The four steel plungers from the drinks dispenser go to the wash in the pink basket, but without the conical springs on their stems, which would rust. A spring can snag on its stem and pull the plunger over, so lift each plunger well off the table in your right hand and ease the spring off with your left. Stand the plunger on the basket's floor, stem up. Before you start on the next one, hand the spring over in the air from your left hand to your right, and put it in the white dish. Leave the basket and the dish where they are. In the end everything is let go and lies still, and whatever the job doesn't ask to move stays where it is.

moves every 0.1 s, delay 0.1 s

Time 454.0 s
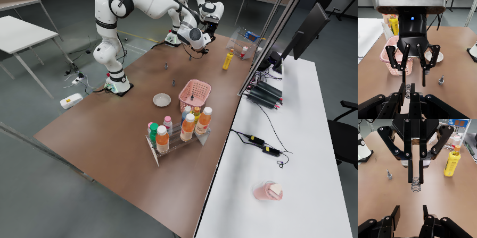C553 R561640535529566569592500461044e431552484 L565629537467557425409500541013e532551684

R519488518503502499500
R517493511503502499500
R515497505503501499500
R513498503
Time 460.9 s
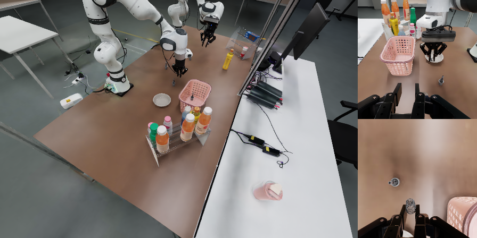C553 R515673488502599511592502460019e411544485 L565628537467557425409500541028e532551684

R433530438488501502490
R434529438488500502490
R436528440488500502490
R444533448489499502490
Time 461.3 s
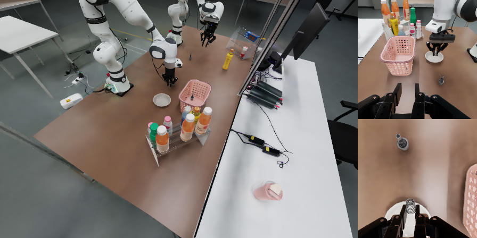C553 R492685467497600499591502459019e405542483 L565628537467557425409500541028e532551684

R452537455489500502490
R467542468490500502490
R480547478491500502490
R493547488494500501490
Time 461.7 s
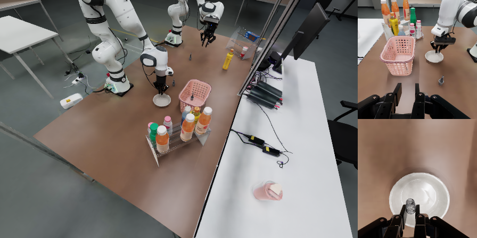C553 R478696455494599489591501460019e407543480 L565628537467557425409500541028e532551684

R501547494495500501490
R505540496497500501490
R508532496497500501490
R512520496
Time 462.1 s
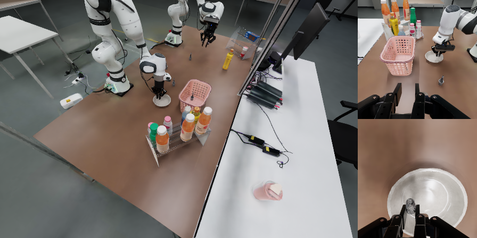C553 R474707454492599486591501459019e416546477 L565628537467557425409500541028e532551684

R513511496
R513505497
R511502497
R510502497
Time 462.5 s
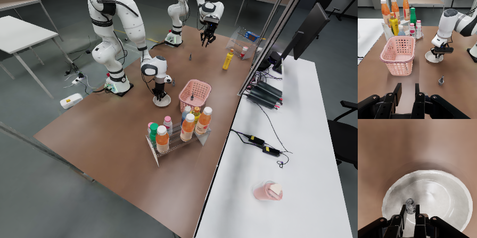C553 R476710454492599485591501459019e420547475 L565628537467557425409500541028e532551684

R509502497
R508503498
R506503499
R503504500
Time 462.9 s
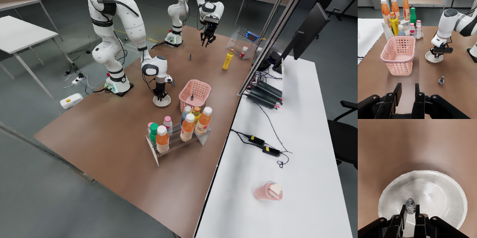C553 R477709453493598484591500459019e421548475 L565628537467557425409500541028e532551684

R501503500
hold
hold
hold
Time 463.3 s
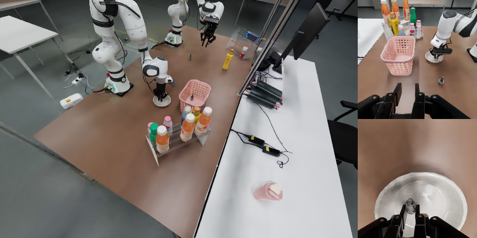C553 R478711453493598484591500460019e422548475 L565629537467557425409500541028e532551684

R500498500
R500498500
R500498500
R499498500
R499498500
R499498500
R499498500
R499498500
R499498500
R499498500
R499498500
R499498500
R499498500500500500514
R499499500500500500508
R498499500500500500508
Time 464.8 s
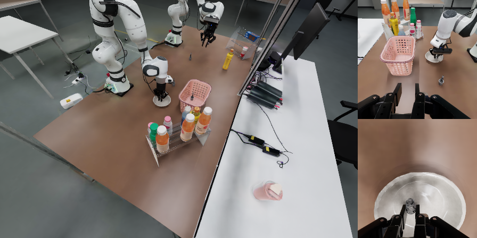C553 R478710453493598484591500460022e422548475 L565629537467557425409500541028e532551684

R498500500
R497500501
R497500501
R498500500
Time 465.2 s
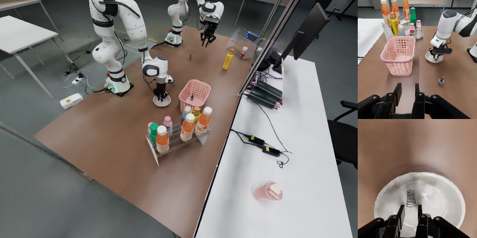C553 R478710453493598484591500460027e422548475 L565629537467557425409500541028e532551684

hold
hold
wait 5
R500485500505497500500
R500469501509494499500
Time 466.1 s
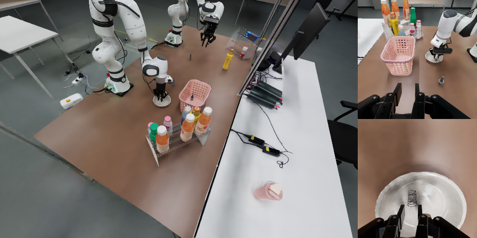C553 R478710453493598484591500460027e421548475 L565629537467557425409500541028e532551684

R505446507517489497500
R508428513522485496500
R522428531526482495500e444483527
R535433548529480494500e463490520
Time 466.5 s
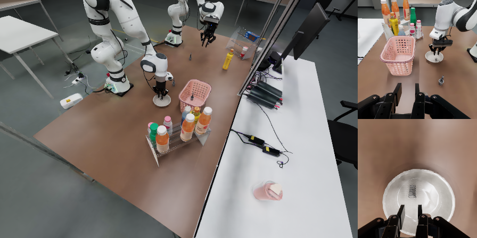C553 R479699454494600498594505468027e411544478 L565629537467557425409500541028e532551684

R552447562530480493500
R562464569528482494500
R563482568527483495500
R562493565526484497500
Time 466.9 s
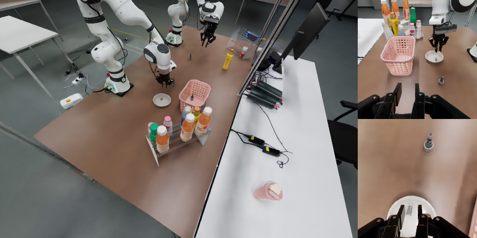C553 R489680469499597524599504487027e402542483 L565629537467557425409500541028e532551684

R555505559525485497500
R550512553524486498500
R540520546520489498500
R533524540518491498500
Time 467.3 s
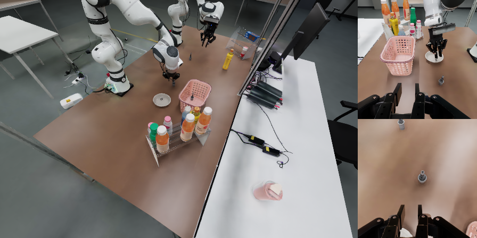C553 R500678484496590544600503502027e411544480 L565629537467557425409500541028e532551684

R525524533514493498500
R519521527512495498500
R516514520509497499500
R515508516507498499500
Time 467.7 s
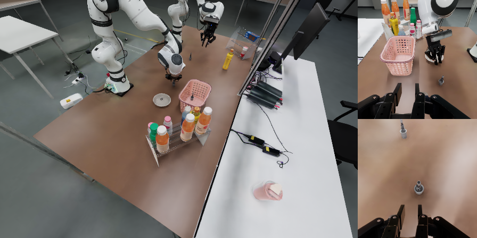C553 R504684491494585552600502509027e420547478 L565629537467557425409500541028e532551684

R515503513506499499500
R515502513506499498500
R514502512505500499500
R514503512505500499500
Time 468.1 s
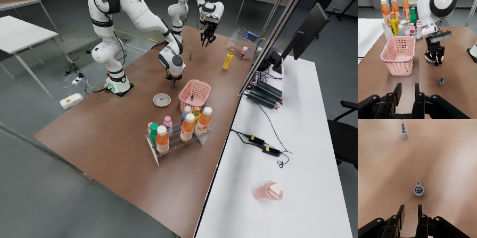C553 R504685492493584554599501511027e422548477 L565629537467557425409500541028e532551684

R512504510504500499500
R509505507503500500500
R505504503
R502502501
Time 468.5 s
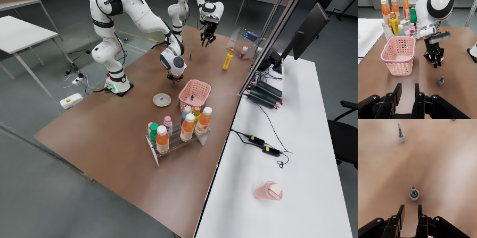C553 R507686495494582557599501510027e425549476 L565629537467557425409500541028e532551684

hold
R499498500
R498497500
R497497499
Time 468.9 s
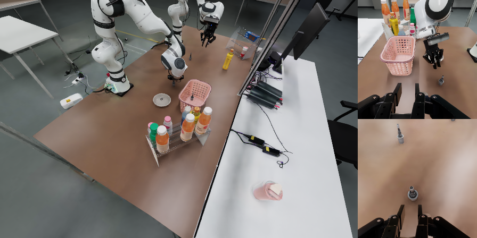C553 R508686495493582557599501511027e426550476 L565629537467557425409500541028e532551684

R497497499
R497497499
R497497499
R497497499
R497498499
R497499499
R496500500
R497501500
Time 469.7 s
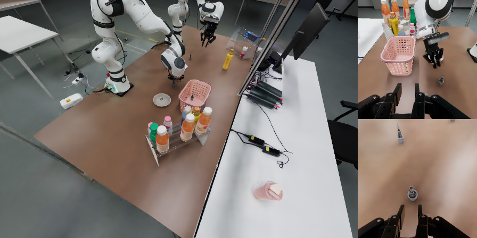C553 R508685495494582557599500510027e425550476 L565629537467557425409500541028e532551684

R498501501
hold
hold
hold
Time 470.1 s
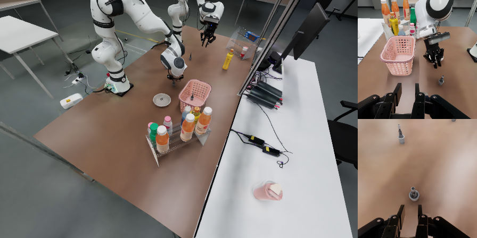C553 R507686495493582557599501511027e425549476 L565629537467557425409500541028e532551684

hold
R500511505500500499522
R500521512500500499522
R499531518499500499521
R500539522499499500509
